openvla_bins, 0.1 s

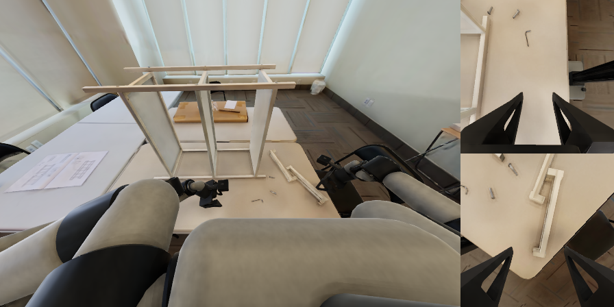R 444 138 616, -20 49 85, 77 -46 45, 89. L -48 211 588, 57 57 59, 2 72 -70, 52. Base. Camera 677, 0 -70 -71

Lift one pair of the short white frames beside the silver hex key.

128 128 128 128 128 128 253 128 128 128 128 128 128 146 131 127 128
